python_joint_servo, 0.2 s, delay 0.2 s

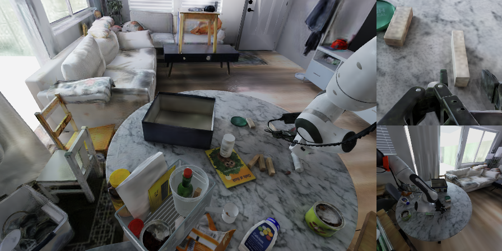R joints 10 44 -39 -118 165 149 39, 566 -354 22, 70 -41 -58, -50 -87 1, 45. Camera 358 441 591, 57 -53 -63, -65 -76 5
arm.servo_j([0.169, 0.773, -0.673, -2.065, 2.884, 2.602, 0.688])
arm.gripper.move(0.045)

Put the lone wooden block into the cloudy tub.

arm.servo_j([0.170, 0.777, -0.676, -2.066, 2.871, 2.588, 0.700])
arm.gripper.move(0.044)
